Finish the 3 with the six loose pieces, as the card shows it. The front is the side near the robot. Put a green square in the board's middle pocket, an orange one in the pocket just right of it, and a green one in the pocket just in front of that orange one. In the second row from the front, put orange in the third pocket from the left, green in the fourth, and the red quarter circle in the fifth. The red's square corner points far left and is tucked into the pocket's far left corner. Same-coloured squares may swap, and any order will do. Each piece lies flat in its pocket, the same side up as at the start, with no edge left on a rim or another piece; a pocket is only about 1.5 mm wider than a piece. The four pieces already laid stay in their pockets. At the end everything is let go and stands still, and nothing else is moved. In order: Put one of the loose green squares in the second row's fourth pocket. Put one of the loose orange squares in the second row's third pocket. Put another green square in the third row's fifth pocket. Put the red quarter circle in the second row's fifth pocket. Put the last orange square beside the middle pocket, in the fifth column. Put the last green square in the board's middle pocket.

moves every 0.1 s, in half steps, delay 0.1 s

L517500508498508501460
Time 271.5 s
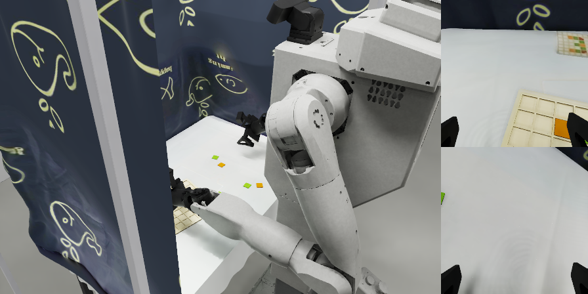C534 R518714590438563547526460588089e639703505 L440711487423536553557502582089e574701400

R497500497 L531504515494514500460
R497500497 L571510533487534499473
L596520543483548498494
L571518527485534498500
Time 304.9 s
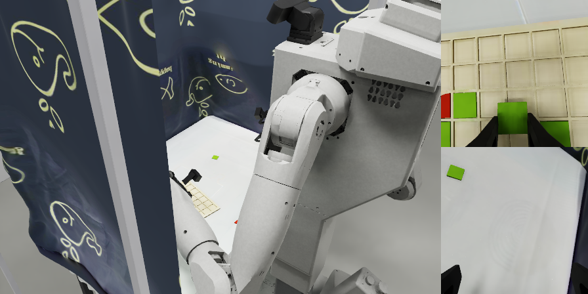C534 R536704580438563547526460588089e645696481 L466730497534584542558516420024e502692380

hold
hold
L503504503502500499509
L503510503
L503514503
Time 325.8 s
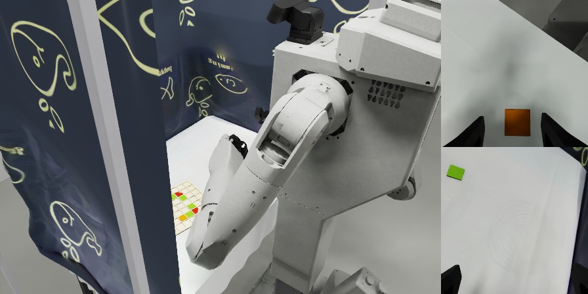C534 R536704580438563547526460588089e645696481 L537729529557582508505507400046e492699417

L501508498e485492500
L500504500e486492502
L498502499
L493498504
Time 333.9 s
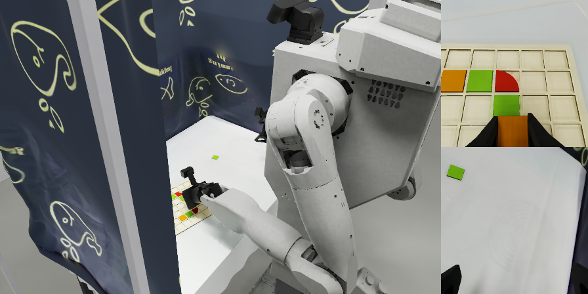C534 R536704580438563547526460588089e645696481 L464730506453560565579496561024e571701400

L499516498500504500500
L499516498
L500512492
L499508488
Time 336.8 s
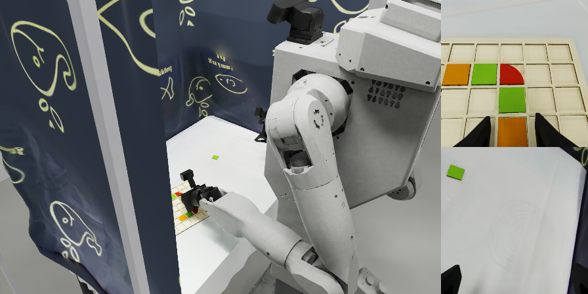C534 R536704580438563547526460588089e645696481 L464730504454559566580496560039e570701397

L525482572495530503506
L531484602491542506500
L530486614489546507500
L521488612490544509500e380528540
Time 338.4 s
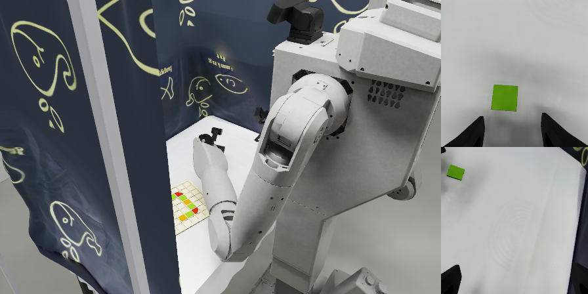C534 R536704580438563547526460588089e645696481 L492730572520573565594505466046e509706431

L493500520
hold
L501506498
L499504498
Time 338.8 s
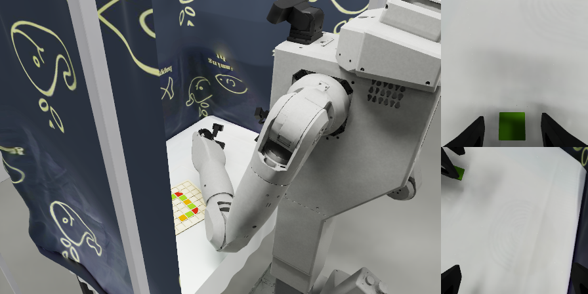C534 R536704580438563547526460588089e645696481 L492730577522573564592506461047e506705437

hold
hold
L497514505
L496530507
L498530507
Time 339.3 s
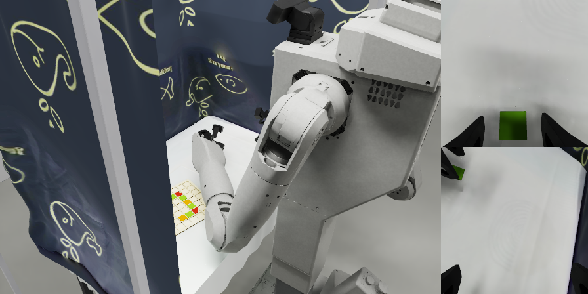C534 R536704580438563547526460588089e645696481 L491732577521574564592507461047e507705437

L503520503
L505510505
L507512502e520506507
L506514500e522506507
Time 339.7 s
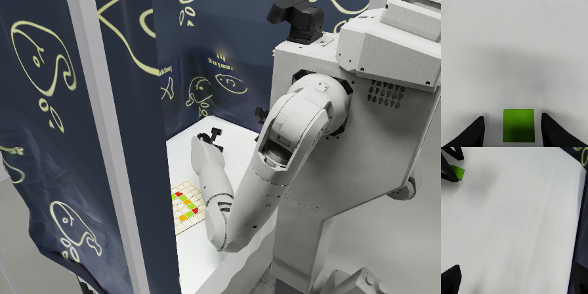C534 R536704580438563547526460588089e645696481 L490735577521574564592508461047e507705438

L508516500
L508512500498500499469
L506514498498500499469
L502512499498498501482
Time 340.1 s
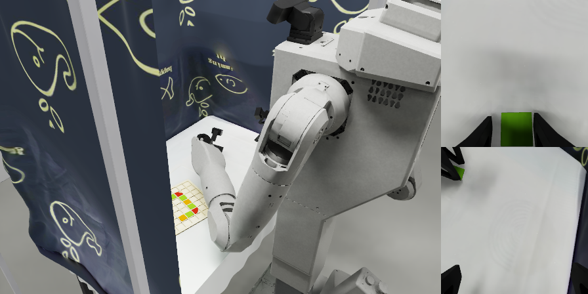C534 R536704580438563547526460588089e645696481 L491735578522573565592507461029e509705438

L501510498498498501492
L501512498498498501492
L499512498498498501492
L499510498
L499510498
L501510498
L501510496
L501510496
L499510496
L501510498
L501510498
L501510498
L501510498
L501510498
L501510498
L501510498
L501488496
L499468498
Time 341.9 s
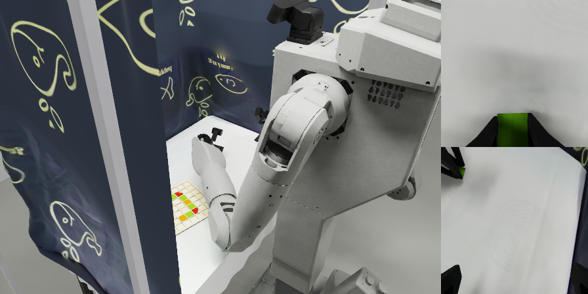C534 R536704580438563547526460588089e645696481 L491735578521573565592507462024e510706438

L495458483502494499490
L488454470506490498490
L469466428512474497490
L457484391515460496490e607524402
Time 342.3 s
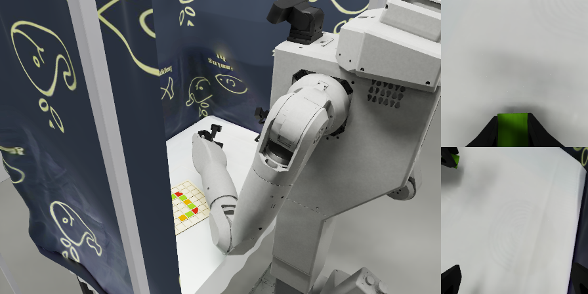C534 R536704580438563547526460588089e645696481 L488728574516572567594509468024e512706435

L456494363517452495490e646524387
L456492346521446494490e672514385
L445488328524438496490e691504386
L431486309528430495490e711492389
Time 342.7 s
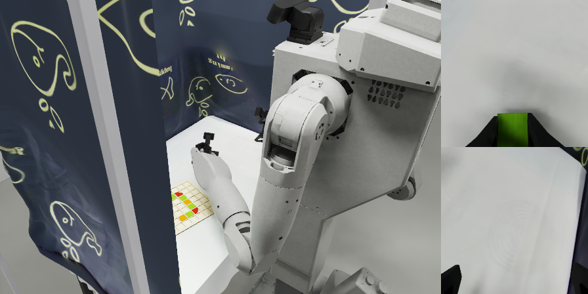C534 R536704580438563547526460588089e645696481 L481729559503568574599508488024e526709422

L424488290530422494490e729478397
L419490271531416494490e741466410
L413492254531410494490e748454421
L406494237532406496490e748444435
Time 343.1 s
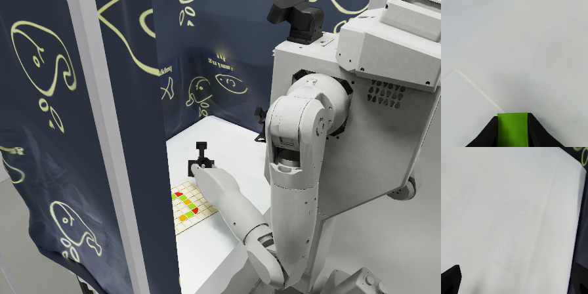C534 R536704580438563547526460588089e645696481 L474728543487560579599507511024e545709413

L409498239531408494490e728438447
L414500243530410494490e706436456
L431504276524422496490e665442461
L448508317518438497490e625452465
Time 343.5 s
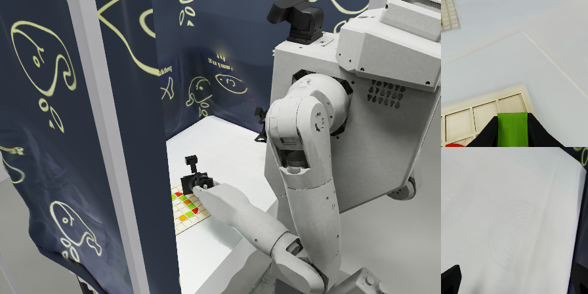C534 R536704580438563547526460588089e645696481 L464727521464551578591502541024e565705407

L471512373512458497490e581464469
L493514436506480498490e537480476
L507500494
L499486513504502501490
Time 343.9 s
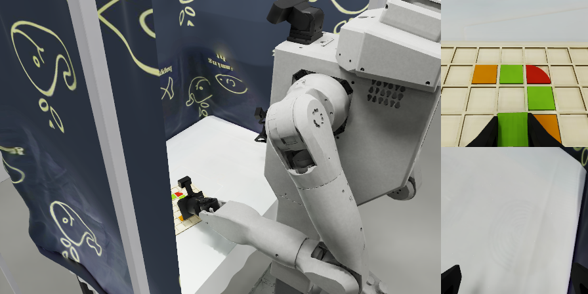C534 R536704580438563547526460588089e645696481 L459732500447549569579498562024e579699402

L493484506
L495486503
L497486503
L497486503
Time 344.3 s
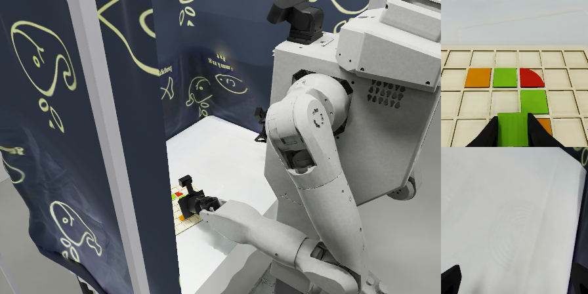C534 R536704580438563547526460588089e645696481 L459731501447548570579498561024e579700402

L497488503
L497494503
L499496502
hold
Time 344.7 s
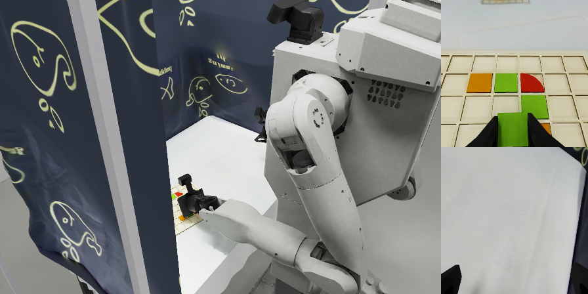C534 R536704580438563547526460588089e645696481 L459730501447547570579497561024e578700403

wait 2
L499506498500500500509
L499512498
L497516497
L499516498e487500481
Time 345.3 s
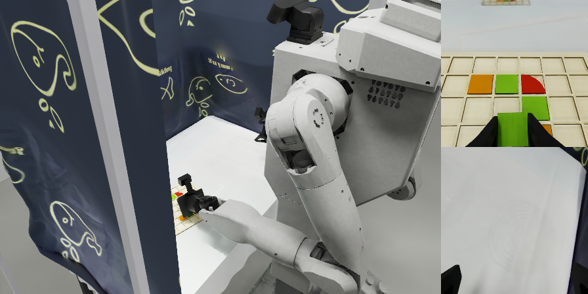C534 R536704580438563547526460588089e645696481 L459730501447547571579498561024e578700402

L500512494e485498475
L499508488
L499508488
L499506496
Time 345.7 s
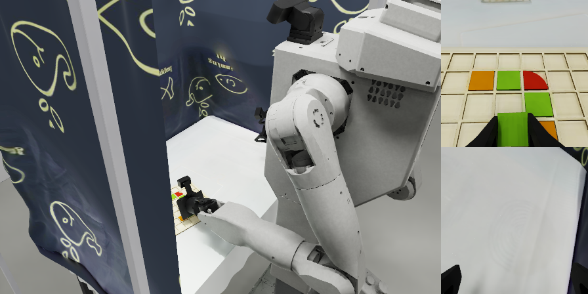C534 R536704580438563547526460588089e645696481 L458731500447546571580497561024e576700399

L502506499
L502504499
L502504499
L502504501
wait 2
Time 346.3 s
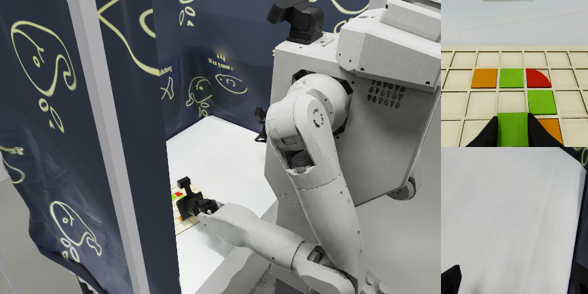C534 R536704580438563547526460588089e645696481 L458732500447547571579497561024e576700399

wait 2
L501502496
L503502495
L500502492
L497500488
L496498491
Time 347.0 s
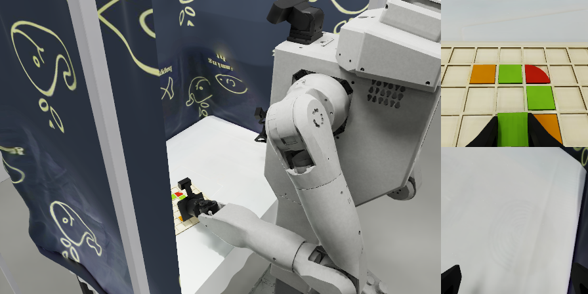C534 R536704580438563547526460588089e645696481 L458733499447547571579497561024e577699399

L497498497
hold
Le494500491
L500498500500502500514
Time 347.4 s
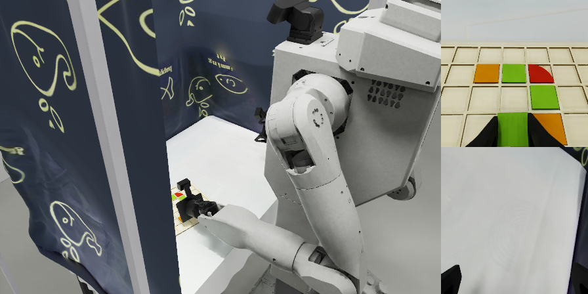C534 R536704580438563547526460588089e645696481 L458733498447547571579497561024e576699398

L499498498500502500506
Le506500507
Le506500507
hold
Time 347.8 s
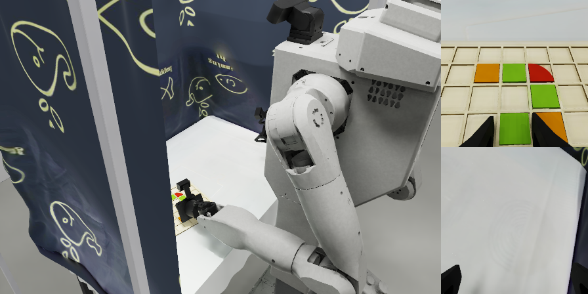C534 R536704580438563547526460588089e645696481 L458733497447547571580497561031e576699397

hold
hold
L500488500500500500507
L500478500500500500507
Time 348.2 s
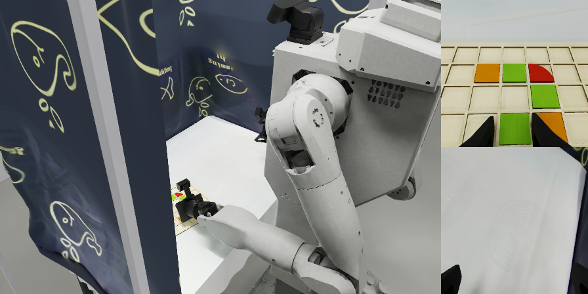C534 R536704580438563547526460588089e645696481 L458732498448547571580497560032e576699397

L508472490496502501500
L515474479492502500500
L539474453481508497500
L556474431472512495500
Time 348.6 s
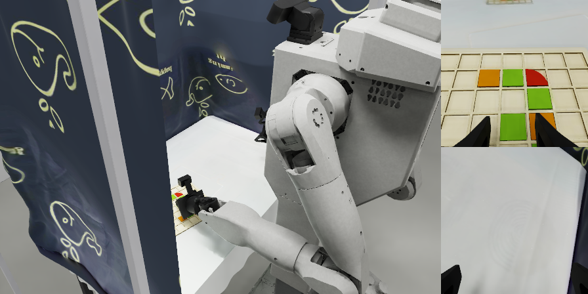C534 R536704580438563547526460588089e645696481 L460727496449550570580499560036e577697394

L556476430472512497500
L548484440477510498500
L535492462485508498500
L521496476489504499500
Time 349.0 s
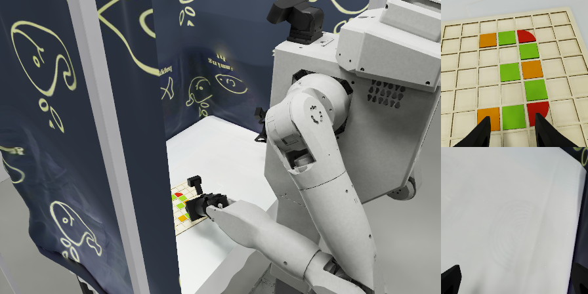C534 R536704580438563547526460588089e645696481 L471723483455562564584506554036e579691381

L507496488
L503498495
hold
hold
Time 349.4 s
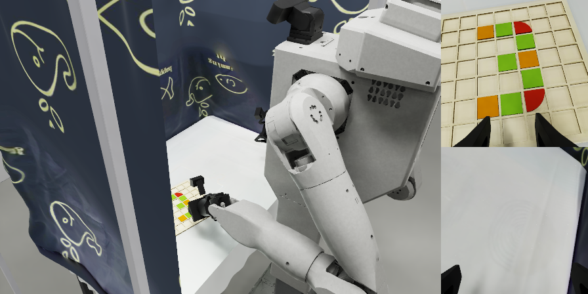C534 R536704580438563547526460588089e645696481 L472723481456565562585508552036e580689378

hold
hold
hold
hold
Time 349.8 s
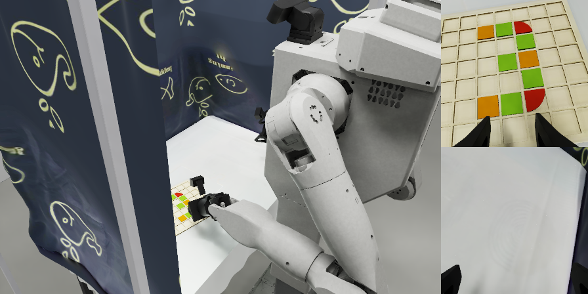C534 R536704580438563547526460588089e645696481 L472723481456565562585508552036e580689378

hold
hold
hold
hold
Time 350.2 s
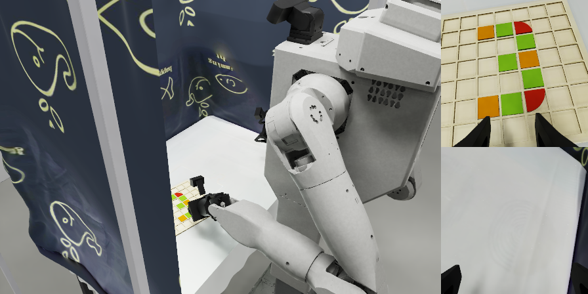C534 R536704580438563547526460588089e645696481 L472723481456565562585508552036e580689378

hold
hold
hold
hold
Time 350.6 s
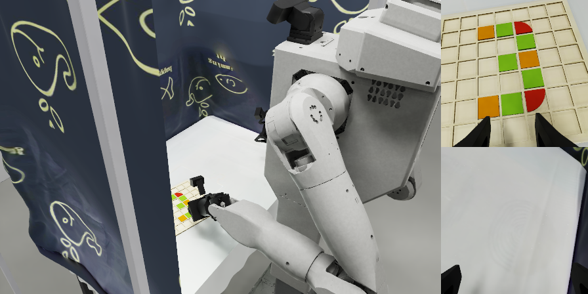C534 R536704580438563547526460588089e645696481 L472723481455565562585508552036e580689378

done
